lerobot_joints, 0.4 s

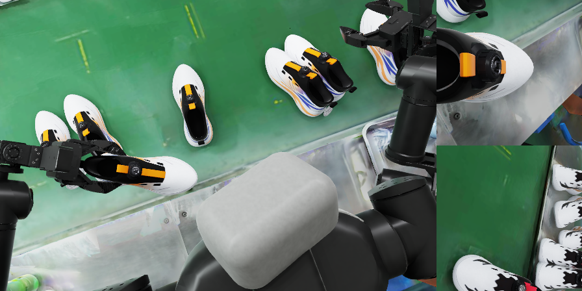R joints -5 -21 -33 -115 19 55 76, 481 -447 221, 75 32 -58, 37 -93 -3, 92. L joints -4 70 -6 -113 23 -1 -92, 293 236 244, -31 -64 -70, -89 46 -3, 61. Camera 143 44 1113, 14 -5 -99, -34 -94 0
{"right_j1.pos": -5.3, "right_j2.pos": -21.3, "right_j3.pos": -32.9, "right_j4.pos": -115.2, "right_j5.pos": 19.2, "right_j6.pos": 55.4, "right_j7.pos": 75.6, "right_grip.pos": 100, "left_j1.pos": -4.0, "left_j2.pos": 69.7, "left_j3.pos": -5.9, "left_j4.pos": -113.4, "left_j5.pos": 23.0, "left_j6.pos": -0.8, "left_j7.pos": -92.2, "left_grip.pos": 67}

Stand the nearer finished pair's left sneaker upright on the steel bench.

{"right_j1.pos": -4.6, "right_j2.pos": -22.2, "right_j3.pos": -32.6, "right_j4.pos": -115.3, "right_j5.pos": 17.1, "right_j6.pos": 55.8, "right_j7.pos": 74.1, "right_grip.pos": 100, "left_j1.pos": -9.3, "left_j2.pos": 71.6, "left_j3.pos": -14.3, "left_j4.pos": -110.1, "left_j5.pos": 24.6, "left_j6.pos": -9.7, "left_j7.pos": -96.1, "left_grip.pos": 23}
